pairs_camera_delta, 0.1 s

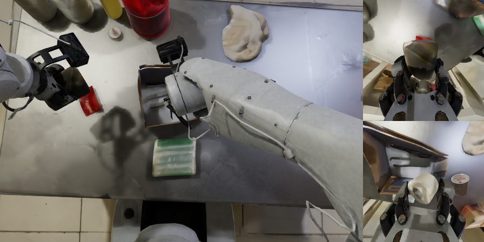R 25 -87 718, -2 -13 99, 94 -35 -3, 72. L -291 -82 661, 12 -1 99, 58 81 -6, 59. Camera 861, 2 -9 -100

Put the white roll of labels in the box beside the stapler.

R: position x=-7 y=-8 z=-1 rotation rx=-0.1 ry=+0.4 rz=+4.5 grip=-41 | L: position x=+0 y=+0 z=+0 rotation rx=+0.0 ry=+0.0 rz=-0.1 grip=-41
